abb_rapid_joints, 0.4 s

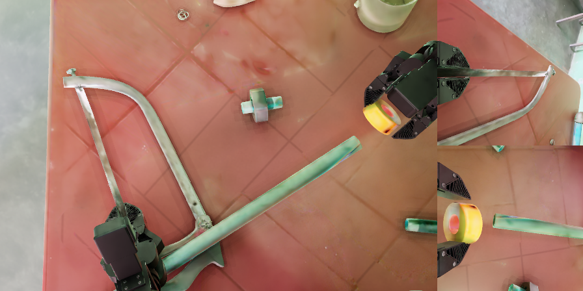R joints 16 -63 -4 -117 11 8 82, 317 -317 95, -6 31 -95, 97 23 1, 57. L joints 20 17 -19 -133 29 53 32, 377 119 43, 74 -9 -67, -11 -99 0, 14. Camera 198 42 971, 22 -12 -97, -47 -88 0
T_ROB_R: MoveAbsJ [16.3,-62.9,-3.9,-117.3,10.9,8.2,82.4], vmax, fine, tool0;
T_ROB_R: g_MoveTo 57.3;
T_ROB_L: MoveAbsJ [19.8,17.4,-19.3,-133.3,28.9,53.2,32.2], vmax, fine, tool0;
T_ROB_L: g_MoveTo 13.9;

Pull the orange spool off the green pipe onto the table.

T_ROB_R: MoveAbsJ [-2.6,-63.7,23.3,-126.8,43.5,20.0,89.7], vmax, fine, tool0;
T_ROB_R: g_MoveTo 16.2;
T_ROB_L: g_MoveTo 0.0;
